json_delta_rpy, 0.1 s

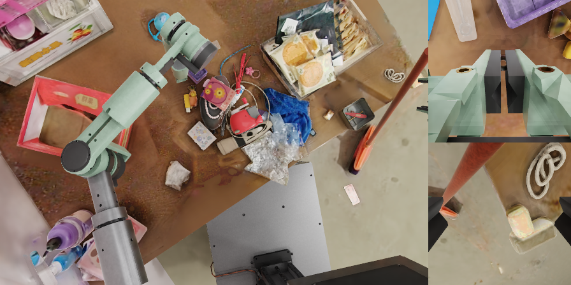R 396 -453 79, 27 -1 -96, 96 -2 27, 75. L 588 282 47, -1 0 -100, -99 -17 1, 3. Camera 352 299 960, 1 -10 -100, -17 -98 9

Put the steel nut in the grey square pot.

{"left": {"position": {"x": -1.2, "y": -0.1, "z": 3.4}, "rotation": {"roll": 0.1, "pitch": 0.2, "yaw": 0.0}, "grip": 0.00}}
